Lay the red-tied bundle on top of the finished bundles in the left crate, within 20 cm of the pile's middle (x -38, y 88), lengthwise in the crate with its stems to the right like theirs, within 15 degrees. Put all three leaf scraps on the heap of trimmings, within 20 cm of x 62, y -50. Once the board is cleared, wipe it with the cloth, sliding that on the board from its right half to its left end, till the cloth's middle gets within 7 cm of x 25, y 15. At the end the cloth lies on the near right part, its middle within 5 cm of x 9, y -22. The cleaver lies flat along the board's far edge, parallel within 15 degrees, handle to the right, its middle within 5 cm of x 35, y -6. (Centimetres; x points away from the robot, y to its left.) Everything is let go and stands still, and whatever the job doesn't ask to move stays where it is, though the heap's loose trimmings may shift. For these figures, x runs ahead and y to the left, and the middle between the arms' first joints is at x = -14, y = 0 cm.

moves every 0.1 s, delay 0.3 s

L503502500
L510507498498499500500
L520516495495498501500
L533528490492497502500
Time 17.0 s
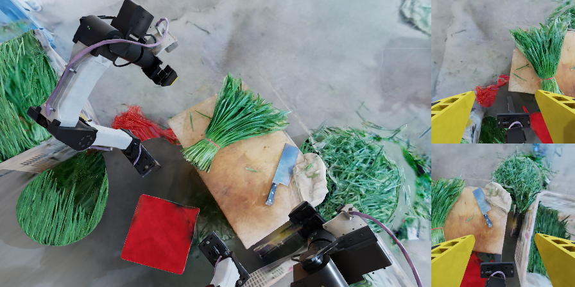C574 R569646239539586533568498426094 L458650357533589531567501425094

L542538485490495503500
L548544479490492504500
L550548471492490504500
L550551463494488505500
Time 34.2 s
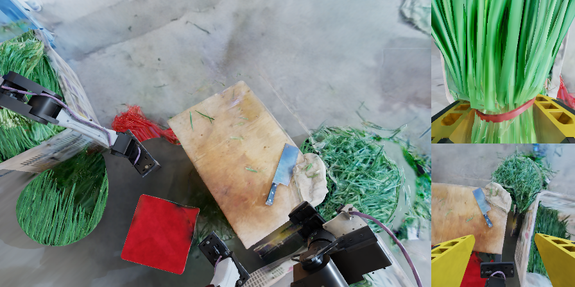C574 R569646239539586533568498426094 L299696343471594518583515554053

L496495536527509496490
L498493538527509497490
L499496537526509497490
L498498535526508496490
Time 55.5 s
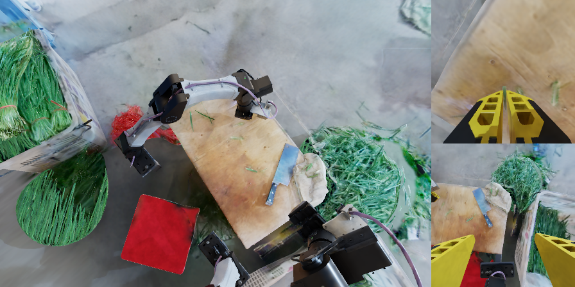C574 R569646239539586533568498426094 L534715343520598497479502402004

L502497501
L501498501
hold
hold
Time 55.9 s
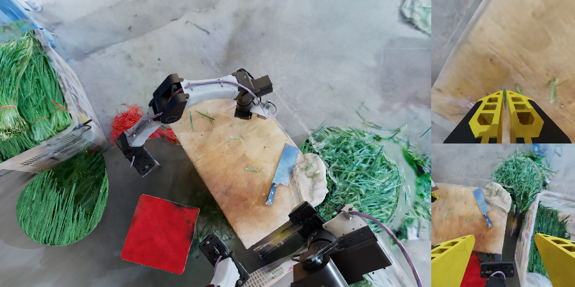C574 R569646239539586533568498426094 L533714343519598497479501402004

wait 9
L501501490
L502502480
L502502466
L504500455
L505495457
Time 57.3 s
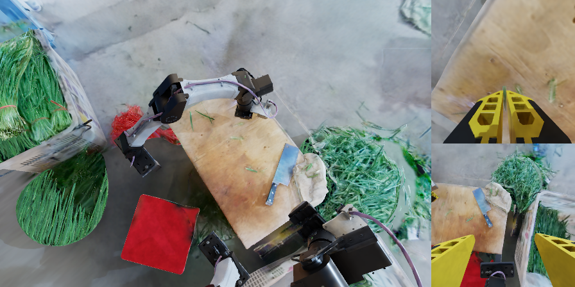C574 R569646239539586533568498426094 L534714343519598497479501402004

L507492460501498497496
L506494465501497498496
L505496468501497498496
L503498479501497499496
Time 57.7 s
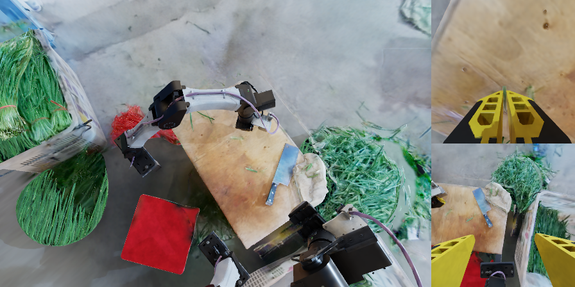C574 R569646239539586533568498426094 L534716329517598496476500403004

L501503482501497499496
L501505487502497499496
L501507487502497499496
L502505488
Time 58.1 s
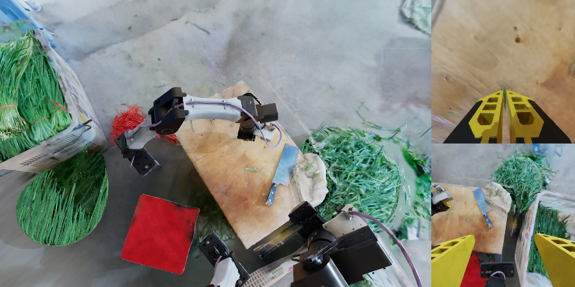C574 R569646239539586533568498426094 L536716320518598495476500403004

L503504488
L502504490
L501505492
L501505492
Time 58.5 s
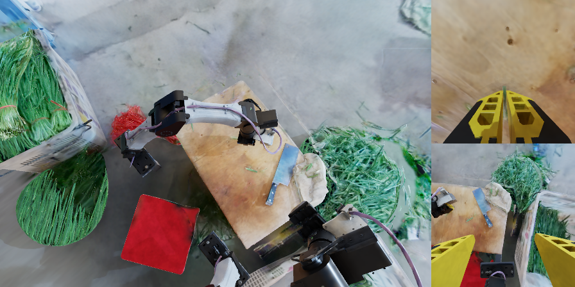C574 R569646239539586533568498426094 L536718316518598496478500402002

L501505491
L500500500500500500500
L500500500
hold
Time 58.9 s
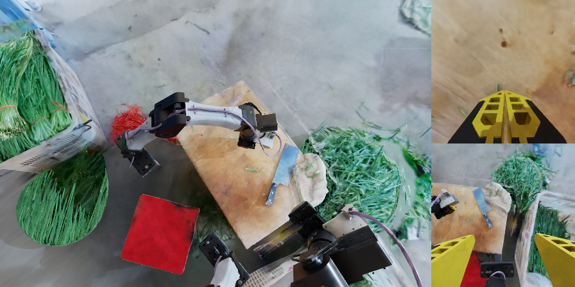C574 R569646239539586533568498426094 L536719314518598496478501402000

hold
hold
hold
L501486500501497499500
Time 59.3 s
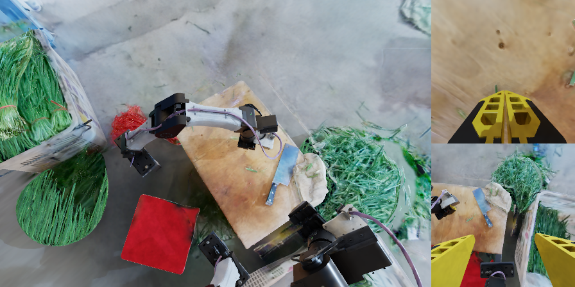C574 R569646239539586533568498426094 L536719313518598496478500402000

L500473500501494498500
L491455505501488497514
L482439510501483496506
L471443516502483495508
L464458522502483496500
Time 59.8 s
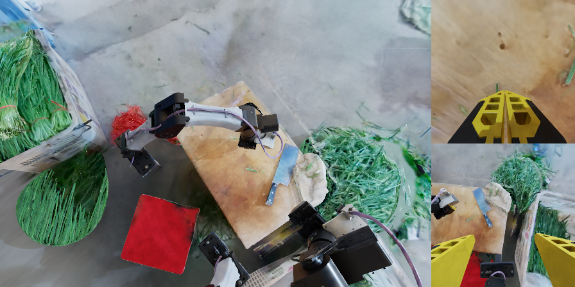C574 R569646239539586533568498426094 L536717314518598497481500402001

L457479526501484499505
L468496521501488502500
L471500519501489501509
L470498519501490499509
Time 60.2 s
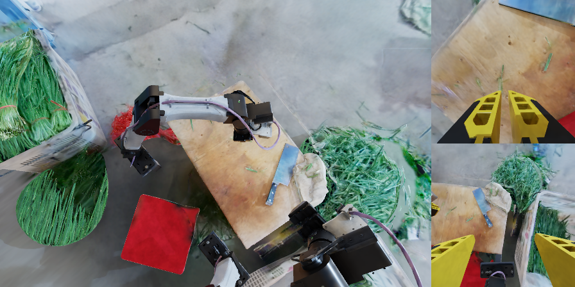C574 R569646239539586533568498426094 L529698317525597501495502400010

L462494522501489498505
L473490520502490496500
L476489520502490495508
L474492520502490496508
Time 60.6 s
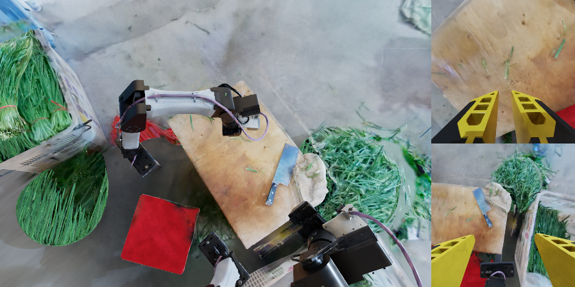C574 R569646239539586533568498426094 L518698322522598503505502400019

L464495523502489497505
L472496519502491498500
L473494518502491497509
L472495519502491497508
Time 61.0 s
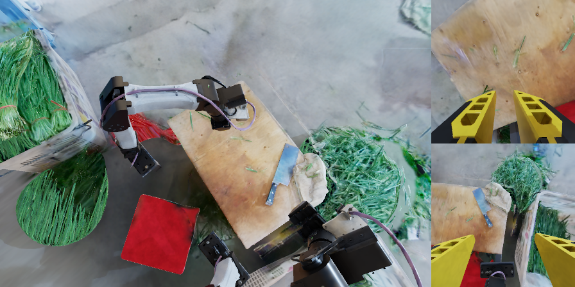C574 R569646239539586533568498426094 L508695328525597506514503401027

L463496522501489498500
L472496518501492498500
L472495517501492498509
L469497516501492499509
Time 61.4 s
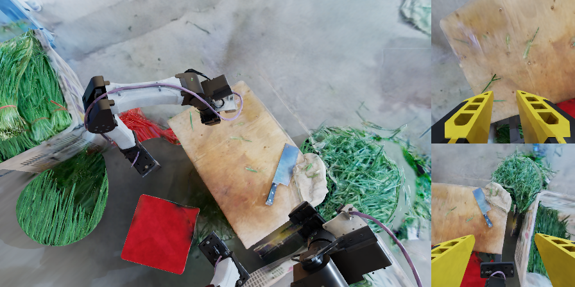C574 R569646239539586533568498426094 L498692334526596510524503403035

L461498519500491499505
L469498514500494499500
L470498513500494499508
L469499513500495500508
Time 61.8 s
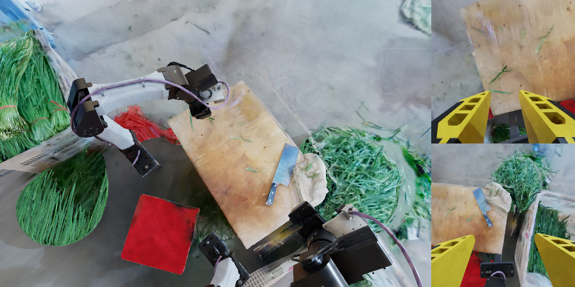C574 R569646239539586533568498426094 L489689341528595514534504406044

L461499517499493500505
L470500512499495500500
L470500511499495499509
L469500511498495499509
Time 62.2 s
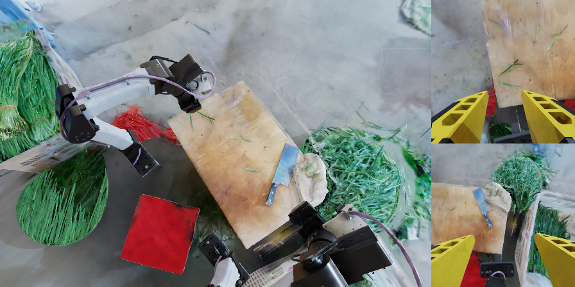C574 R569646239539586533568498426094 L478686347528594518543505410052

L462499515498493499505
L472500510499496499500
L473500508499497499508
L471501510498496499508
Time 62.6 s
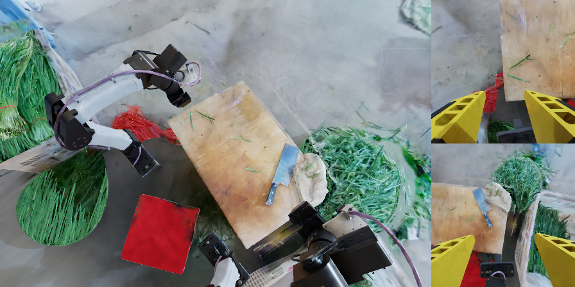C574 R569646239539586533568498426094 L468684353528593522552504414061

L463499515498493499505
L473500510499496499500
L475498509499497498509
L474496512500497497508
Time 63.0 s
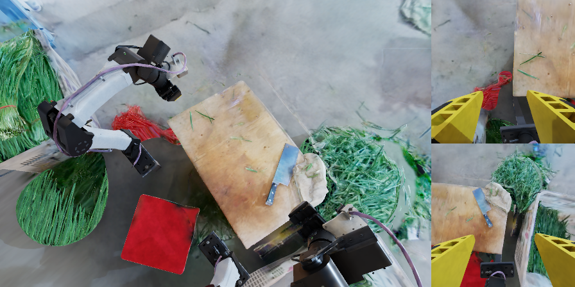C574 R569646239539586533568498426094 L457681358527593525559504420068

L467494517500494497500
L477493513501497497500
L479491513501498497509
L476492515500497496509
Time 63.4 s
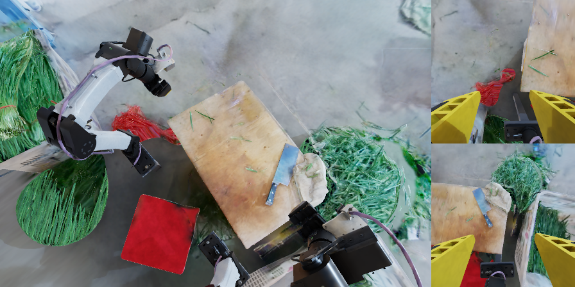C574 R569646239539586533568498426094 L446681363526593526567503425077

L470493519500495496505
L478496515499497497500
L484498512499499497509
L487498510499499497509
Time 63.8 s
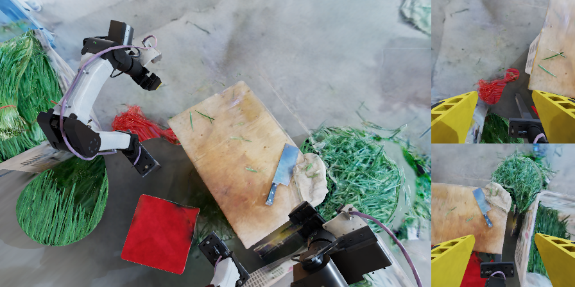C574 R569646239539586533568498426094 L436677368525592530573503431085

L486498511500498497505
L488498510500499497500
L491499508500499497500
L494500507
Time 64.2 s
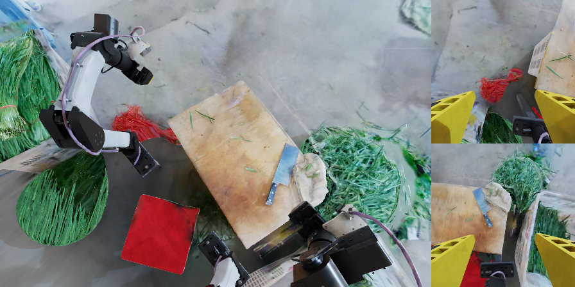C574 R569646239539586533568498426094 L428676372525592532577502436093

L495500506
L496500506499500498500
L495500507
L495500507499499497500
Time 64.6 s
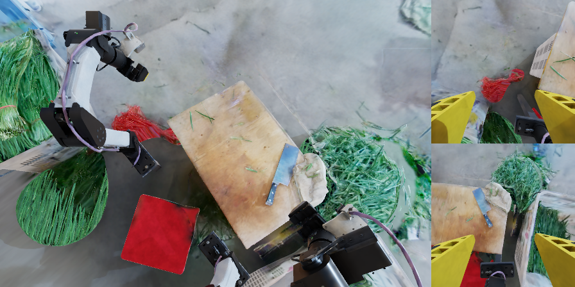C574 R569646239539586533568498426094 L424675374524591533578501438093

L497501505
L500502503
L502502502
L502502502
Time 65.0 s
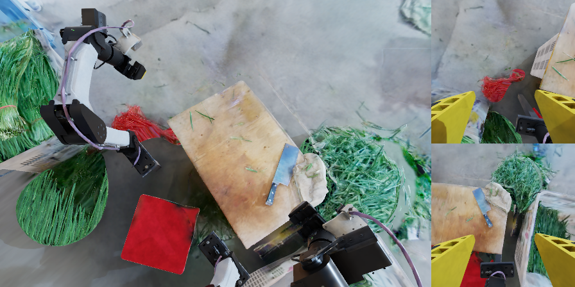C574 R569646239539586533568498426094 L422674376524591533579501439093

L502502502
L502502503
L502502503
L501501502
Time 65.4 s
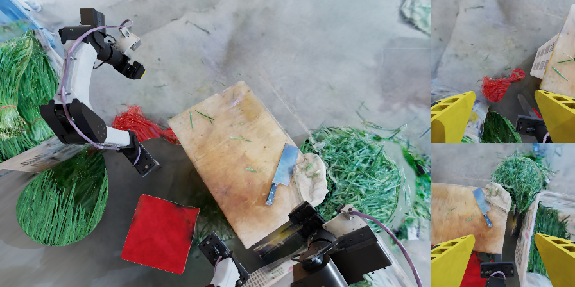C574 R569646239539586533568498426094 L422674376525591533580500439093

hold
hold
hold
hold
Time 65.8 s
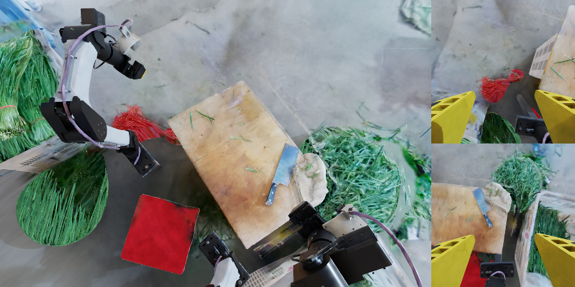C574 R569646239539586533568498426094 L422675376526591532579498439093

R496507507500504502495
R491515513500509503495
R486524521499514505490
R484527524500519506492
R490521520501521504500
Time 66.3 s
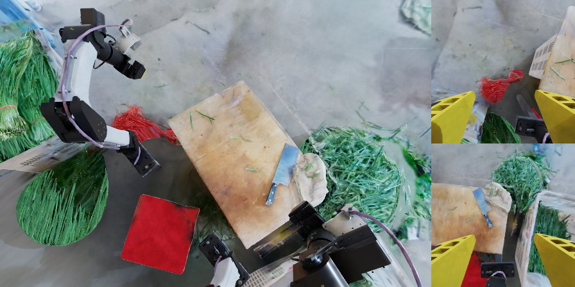C574 R569647240538587532567498426091 L422675376527591532579498439093

R491522519501523503492
R492524521500525504493
R492525520500523504500
R492527521499524505492
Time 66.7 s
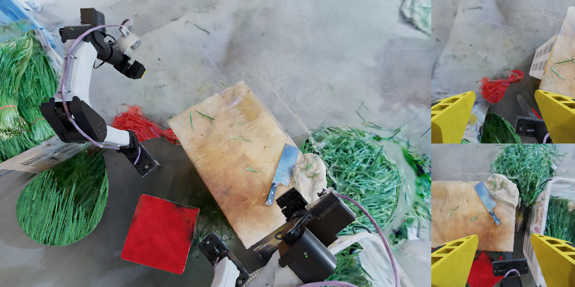C574 R562656248535590526559501419081 L422675376527591532579498439093

R491529521499525504492
R491525520500522503495
R489528520499523504492
R489528521499524504492
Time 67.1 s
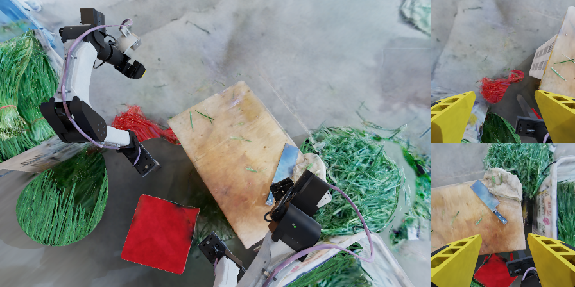C574 R557663255533593518543502410070 L422675376527591532579498439093

R490526519499522504500
R488528520499522504492
R487528520499523504492
R487525519499520504500
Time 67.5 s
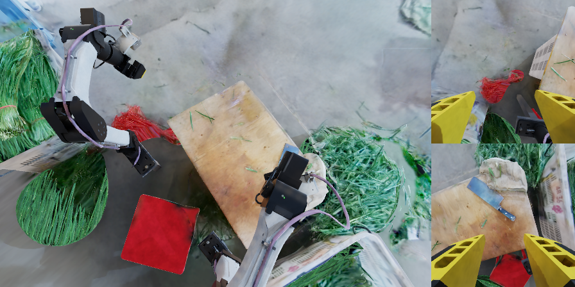C574 R552672263531595510526502403061 L422675376527591532579498439093

R487527520498521504492
R486526522499522504492
R487522521500520504495
R486524522500521505492
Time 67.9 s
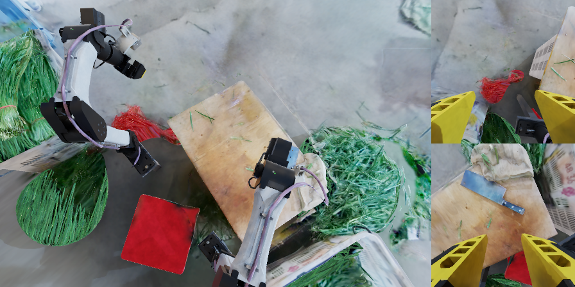C574 R547681270526596503507501400051 L422675376527591532579498439093

R485527522500522506492
R486524518500519505500
R486530515499516504500
R488531513500513503500
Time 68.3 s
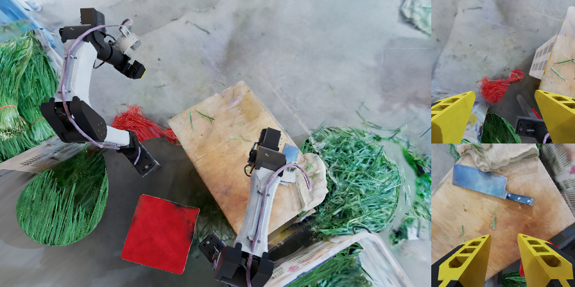C574 R543689277522598497488500401040 L422675376527591532579498439093

R489534511499511503500
R491536506498507503500
R493533501497504502500
R495528499497502501500
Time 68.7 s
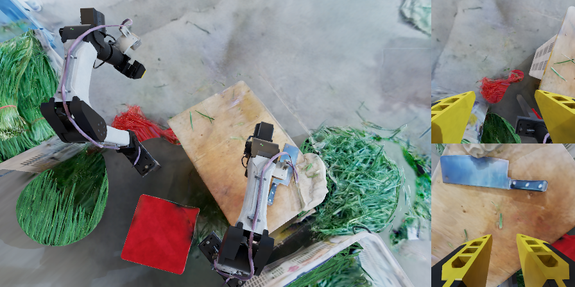C574 R540698283518598496474501404038 L422675376527591532579498439093

R496522498
R496520498
R495518496497500501500
R495518495496500501500
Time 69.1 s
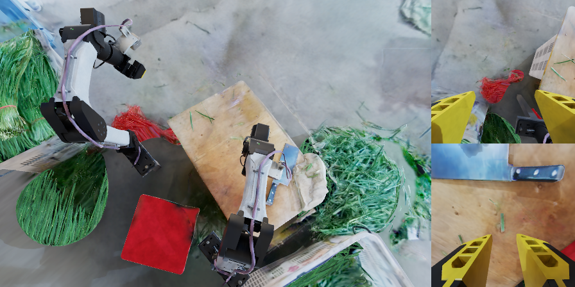C574 R539706284516599495469501405038 L422675376527591532579498439093

R495517495496500501500
R495517495496500501500
R495517494495500501500
R495514493495500501500
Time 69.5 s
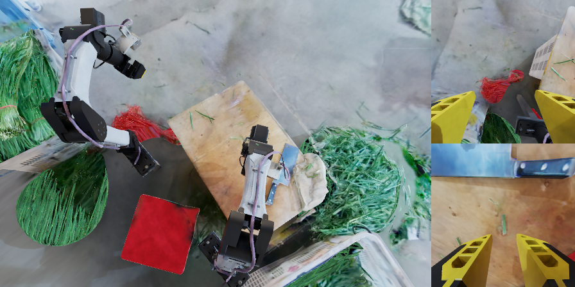C574 R539710285516599497469502405038 L422675376527591532579498439093

R495511493495500500500
R495509492495500500500
R495508491495500501500
R496508491495500501500
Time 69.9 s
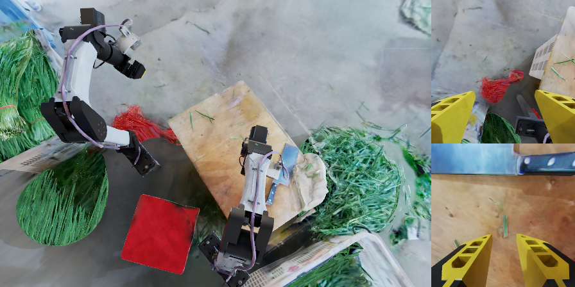C574 R539712286516599497469502405038 L422675376527591532579498439093

R496508490495500501500
R496506492495500500500
R497504493496500500500
R498502495
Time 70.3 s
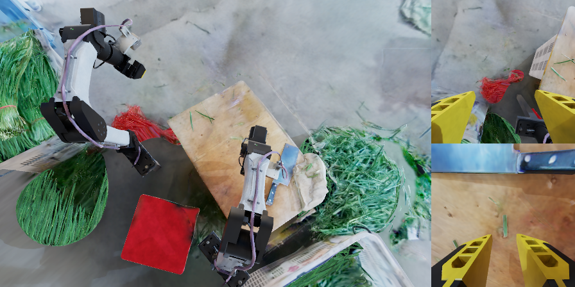C574 R538713285516599497469502405038 L422675376527591532579498439093

R500500496
R501500497
R501500498
R502499499
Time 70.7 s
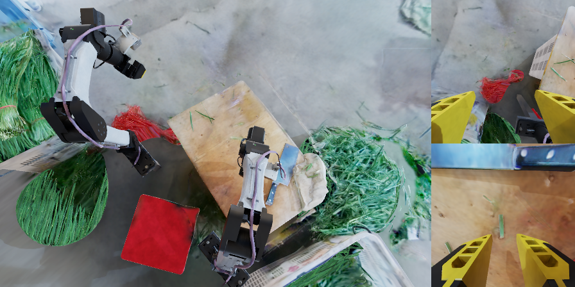C574 R537714284515599494469499405038 L422675376527591532579498439093

R502500499
hold
hold
hold
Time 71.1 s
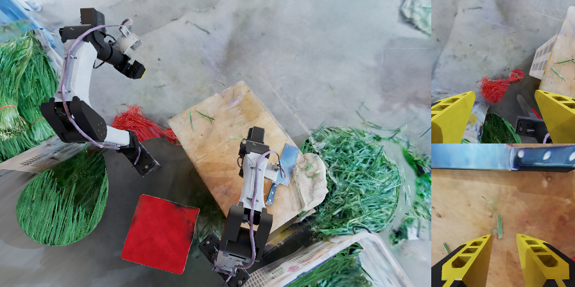C574 R537714284515599493469498405038 L422675376527591532579499439093

R501502502
R501505503
R501508504
R501509506
R501508507
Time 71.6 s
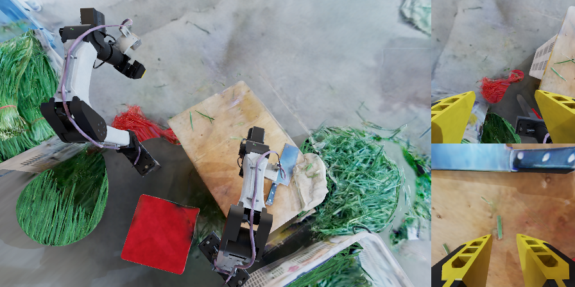C574 R537714283516598492469497405038 L422675376527591532579499439093

R501508508
R501508509
R501507508
R501507507
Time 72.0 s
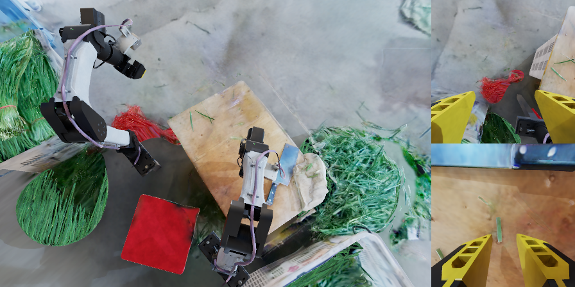C574 R537717284516598491469496405038 L422675376527591532579499439093

R500507506
R500509506
R500510505
R500510506
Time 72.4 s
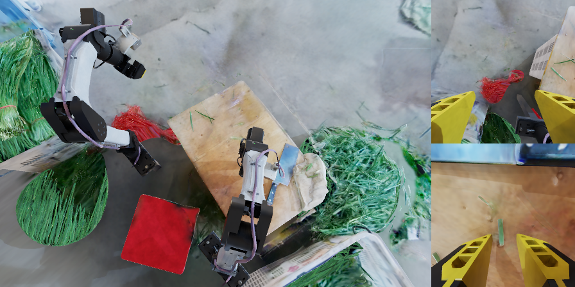C574 R537719284516598491469496405038 L422675376527591532579499439093

R500510506
R500500500500500500500
hold
hold
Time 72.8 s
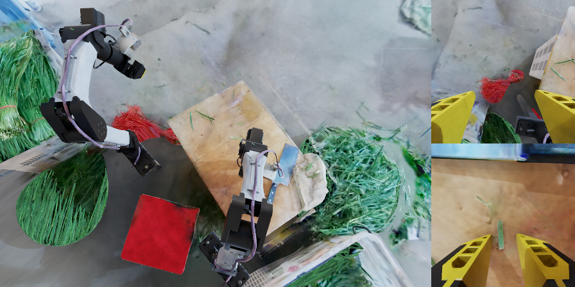C574 R537721284516598490469496405038 L422675376527591532579499439093

hold
R500500501500500500462
R500500501500500500462
R500500501500500500486
R500500501500500500494
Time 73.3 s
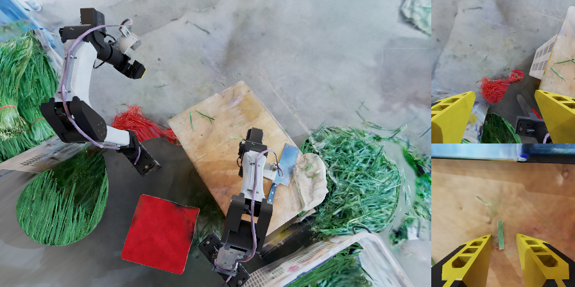C574 R537721284516598490469496405026 L422675376527591532579499439093

R500500501500500500494
R500500501500500500494
R500485501
R500470501
R500471502
R500477502
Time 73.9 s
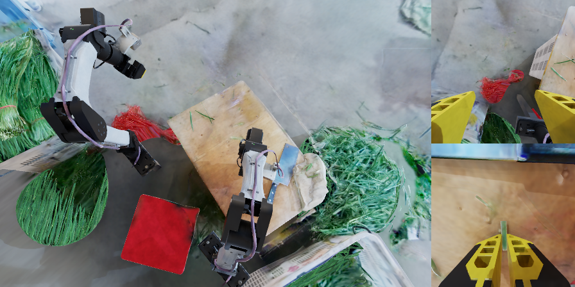C574 R537721284516598490469495405007 L422675376526591532579499439093

R500485499
R500487500
R500487502504500499494
R501487503504500499494
